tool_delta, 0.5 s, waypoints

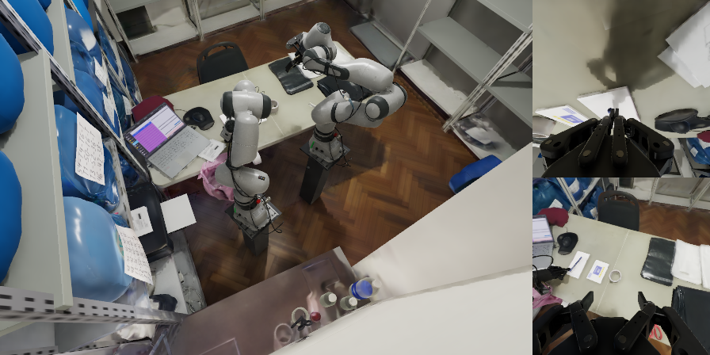R 151 1051 1328, -33 88 33, 71 1 70, 89. L -224 1402 1171, -10 78 62, -99 0 -16, 6. Camera 1440, 0 87 49, 100 0 0

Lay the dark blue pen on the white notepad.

L503500518500499500495
